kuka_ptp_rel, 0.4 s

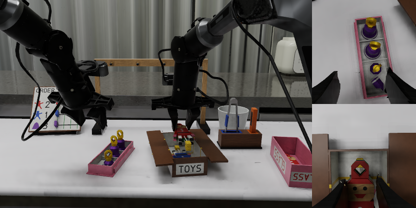R joints 26 120 -92 -7 49 21, 446 -99 79, 32 6 -95, 18 -98 0, 30. L joints -28 96 -57 8 24 -15, 360 109 115, 50 -18 -85, -34 -94 0, 50. Camera -271 -71 323, 97 5 -25, 5 -100 0

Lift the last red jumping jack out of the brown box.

R: PTP_REL {A1 -1.63, A2 -10.84, A3 13.46, A4 3.09, A5 -18.02, A6 -4.68}
R: GRIP(19.5)
L: GRIP(50.3)
